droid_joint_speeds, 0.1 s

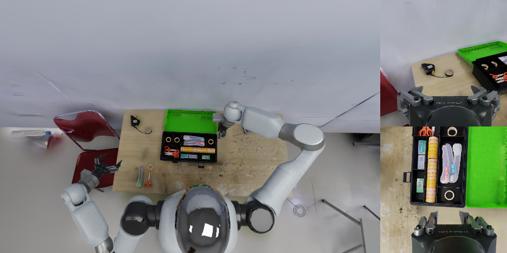R joints -143 -53 86 96 45 -41 -51, 440 -146 234, -7 12 -99, 100 0 -7, 45. L joints 111 -69 -92 -115 -13 29 69, 292 461 267, 75 -30 -59, -37 -93 0, 102. Camera 34 32 1465, 35 0 -94, 1 -100 0

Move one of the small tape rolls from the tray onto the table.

[-0.06, -0.69, -0.57, -0.14, 0.49, 0.05, 0.89, 0.57, 0.00, 0.00, 0.00, 0.00, 0.00, 0.00, 0.00, 0.00]
